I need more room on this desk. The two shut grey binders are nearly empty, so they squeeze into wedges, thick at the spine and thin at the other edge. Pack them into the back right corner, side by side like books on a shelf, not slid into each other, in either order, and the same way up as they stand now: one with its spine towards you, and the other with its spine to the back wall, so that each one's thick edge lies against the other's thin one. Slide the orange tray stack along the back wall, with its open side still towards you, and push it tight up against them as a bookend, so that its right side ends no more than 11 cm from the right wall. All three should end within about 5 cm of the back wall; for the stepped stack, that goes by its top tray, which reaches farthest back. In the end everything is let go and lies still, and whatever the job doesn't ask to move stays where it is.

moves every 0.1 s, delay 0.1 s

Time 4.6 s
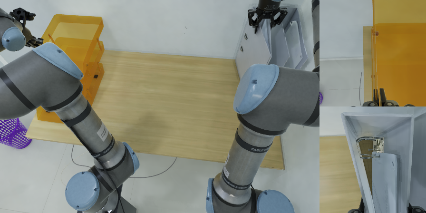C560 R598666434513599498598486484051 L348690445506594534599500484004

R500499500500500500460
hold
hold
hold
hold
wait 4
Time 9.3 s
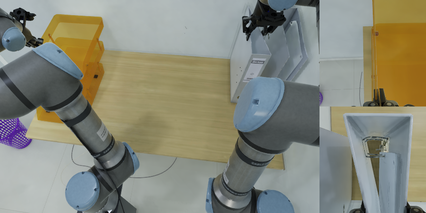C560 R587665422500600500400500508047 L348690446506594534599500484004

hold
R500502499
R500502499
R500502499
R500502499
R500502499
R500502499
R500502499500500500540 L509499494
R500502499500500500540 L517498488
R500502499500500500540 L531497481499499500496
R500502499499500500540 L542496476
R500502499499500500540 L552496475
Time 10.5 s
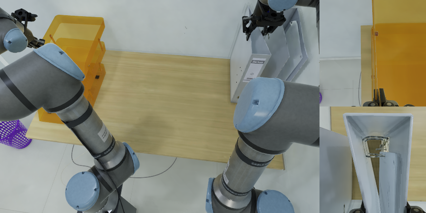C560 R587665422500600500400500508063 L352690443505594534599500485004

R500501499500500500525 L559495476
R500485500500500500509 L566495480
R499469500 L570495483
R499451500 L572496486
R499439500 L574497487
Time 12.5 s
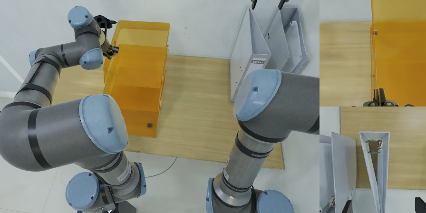C560 R587632422500600500400500508088 L439689427505594533599500485004

L574497488
L574497488
L574497488
L575498488
L575498489
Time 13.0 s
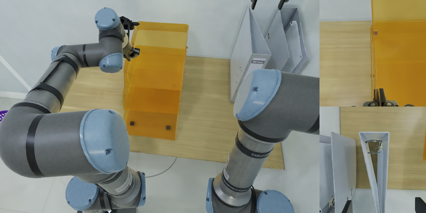C560 R586632422500600500400500508088 L461689423505594533599500485004

L575497489
L575497489
L574497489
L574497489
L574498489
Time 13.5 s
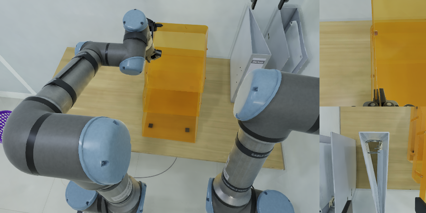C560 R586632422500600500400500508088 L483689420505594533599500485004

L575498489
L571498490
L568498491
L560498492
L554498493
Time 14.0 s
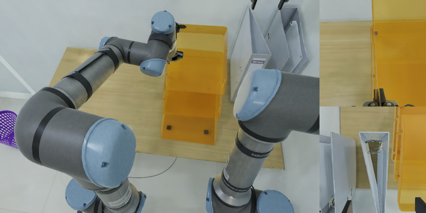C560 R586632422500600500400500508088 L505689417505594533599500485004

L547498494
L543498495
L540498495
L538498496
L537499496501501500496
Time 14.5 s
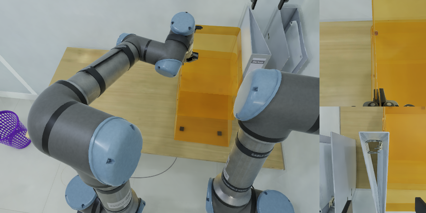C560 R586632422500600500400500508088 L518690416505594533599500485004

L537499496
L537499496
L537499496
L537499496500501500496
L537499496
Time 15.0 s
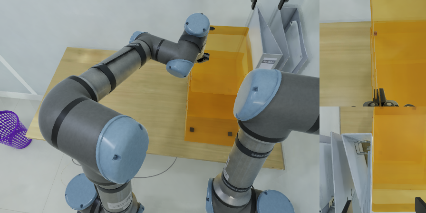C560 R586632422500600500400500508088 L529690414505594534599500484004

L537499496
L537499496500502500496
L537498496
L537499495
L534499495
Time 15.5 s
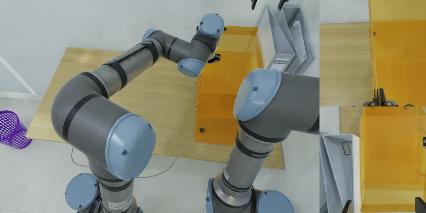C560 R586632422500600500400500508088 L540690413505594533599500483004

L532499496
L527499496
L524500497
L521500497
L519500497
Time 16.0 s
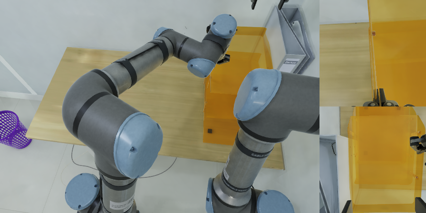C560 R586632422500600500400500508088 L548690412506594534598500483004

L514500497
L510500497
L506500498
L504500498
L502500499
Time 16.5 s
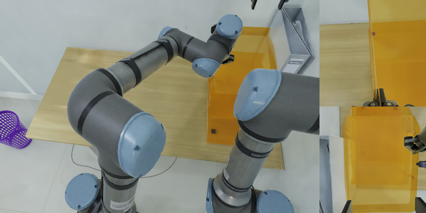C560 R586632422500600500400500508088 L551690412505594534598500483004

L502500499
L502500499
L502500499
L502500498
L502500498
L502500498
L502500498
L502500498
L502500499
L502500499500501499532
L502500499500501499532
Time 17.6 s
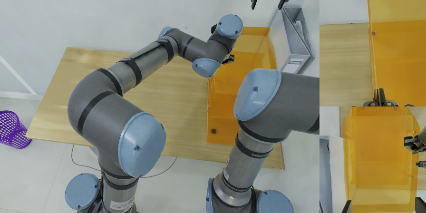C560 R586632422500600500400500508088 L551690412505594534599500483004

L502500499500501499532
L502500498500500499532
L500500499500500500519
L500499499500500500505
hold
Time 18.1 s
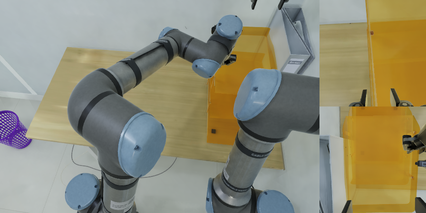C560 R586632422500600500400500508088 L552690412506594534598500482036

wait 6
L499489497
L498479494
L497467489
L496457486
L489449484
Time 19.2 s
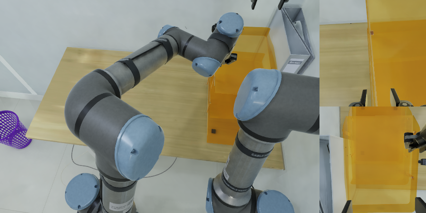C560 R586632422500600500400500508088 L551685410506594533598500482036

L482444483
L478447485
L476452487
L481466491
L487478494
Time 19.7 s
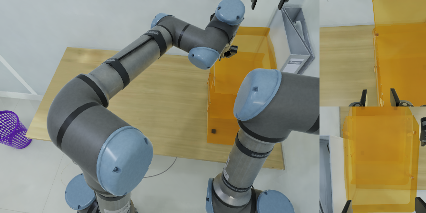C560 R586632422500600500400500508088 L546670405506594533598500482036

L492488497
L496494499
L498497500
hold
hold
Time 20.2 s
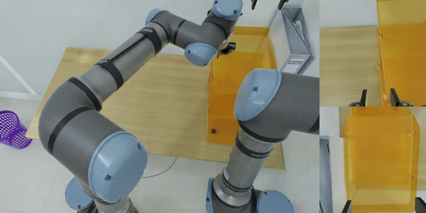C560 R586632422500600500400500508088 L544666404506594533598500482036

hold
hold
hold
hold
hold
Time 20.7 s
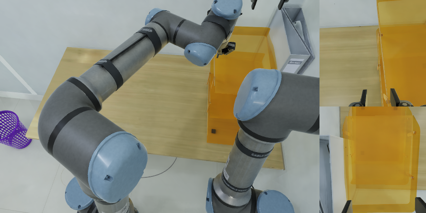C560 R586632422500600500400500508088 L544666404506594534598500482036

hold
hold
hold
hold
hold
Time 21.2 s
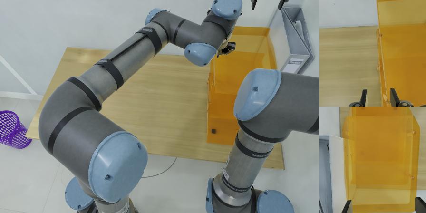C560 R586632422500600500400500508088 L544666404506594534598500482036

hold
hold
hold
hold
hold
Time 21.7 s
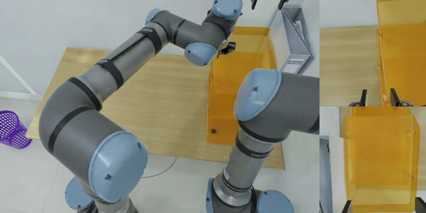C560 R586632422500600500400500508088 L544666404506594534598500482036

done
